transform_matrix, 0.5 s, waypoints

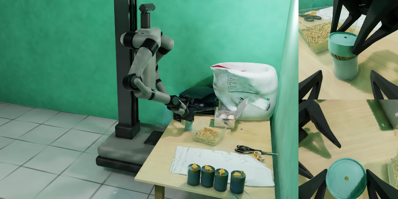R 329 -17 76, 16 70 -70, 97 -22 0, 54. L 295 27 50, 59 -78 -20, -80 -60 0, 67. Base. Camera 688 -1746 848, -32 88 -34, 94 34 0
right matrix: 0.156 0.974 0.161 0.329 0.682 -0.225 0.696 -0.017 0.714 0.001 -0.700 0.076; gripper: 0.054
left matrix: 0.119 -0.801 0.587 0.295 -0.164 -0.599 -0.784 0.027 0.979 -0.003 -0.203 0.050; gripper: 0.067
base: 0.000 0.000 0.000

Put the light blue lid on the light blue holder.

right matrix: 0.161 0.976 0.149 0.328 0.718 -0.220 0.661 -0.015 0.677 0.001 -0.736 0.072; gripper: 0.050
left matrix: 0.130 -0.796 0.591 0.296 -0.157 -0.605 -0.780 0.027 0.979 0.009 -0.204 0.050; gripper: 0.068
